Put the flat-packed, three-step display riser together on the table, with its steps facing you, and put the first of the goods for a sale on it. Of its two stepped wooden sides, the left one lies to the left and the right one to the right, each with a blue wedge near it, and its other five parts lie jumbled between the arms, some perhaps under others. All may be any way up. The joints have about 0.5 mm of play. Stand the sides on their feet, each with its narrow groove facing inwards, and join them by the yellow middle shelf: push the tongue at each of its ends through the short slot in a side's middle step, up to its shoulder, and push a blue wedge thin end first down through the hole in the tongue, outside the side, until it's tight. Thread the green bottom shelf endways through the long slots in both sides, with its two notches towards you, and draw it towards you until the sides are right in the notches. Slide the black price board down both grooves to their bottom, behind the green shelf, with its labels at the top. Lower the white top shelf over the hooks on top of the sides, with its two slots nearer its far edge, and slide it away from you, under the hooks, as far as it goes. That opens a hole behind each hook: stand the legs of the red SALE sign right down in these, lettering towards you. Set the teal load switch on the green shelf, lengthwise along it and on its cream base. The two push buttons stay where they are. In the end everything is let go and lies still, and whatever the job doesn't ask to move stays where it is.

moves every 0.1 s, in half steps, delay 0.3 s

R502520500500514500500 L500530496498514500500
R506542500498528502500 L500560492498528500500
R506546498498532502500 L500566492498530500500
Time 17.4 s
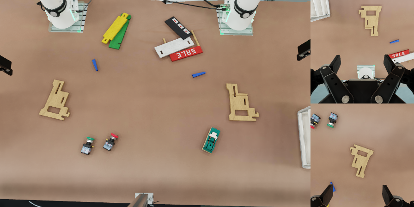C571 R367656329499600506400499491089e360594443 L623650340503599513400502504089e620592449

R508556498498538502500 L502580494498536500500
R510560500498542502500 L502584494496542500500
R510550500498538502500 L504570496496538500500
R510554500498540502500 L504576498496540498500
R512556500496544502500 L504580496496542498500
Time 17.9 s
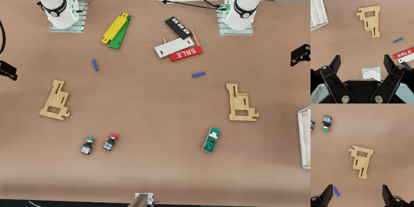C571 R368663329499600506400498506089e360594443 L623660338503599511402501518089e620592449

R510548500496538502500 L504568498496538498500
R510554500496540502500 L504574496496540498500
R510558500496544502500 L504578494496542498500
R508550500496540500500 L504568494496538498500
R510556500498542500500 L504576494496540498500
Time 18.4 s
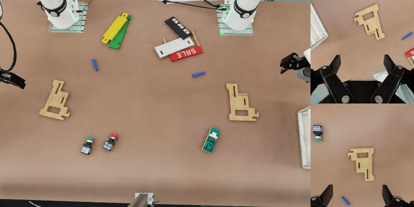C571 R369674329498600506404497529089e360594443 L623675336504600508409500541089e620592449

R510560500498544500500 L504580492496542498500
R510550498498538500500 L504568492496538498500
R512556498498540500500 L504574492498540498500
R512560498496544500500 L504580490498542500500
R512552498496540500500 L504568492498536500500
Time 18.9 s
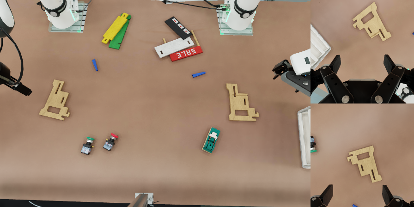C571 R370684329498600505415496552089e360594443 L623689334504600505421500561089e620593447

R512558498496542500500 L502576490498538500500
R512562498498544500500 L502580490498542502500
R510554498498538500500 L502568490498536502500
R510560498498540500500 L500576490498538504500
R512564496496544500500 L500580488498540506500
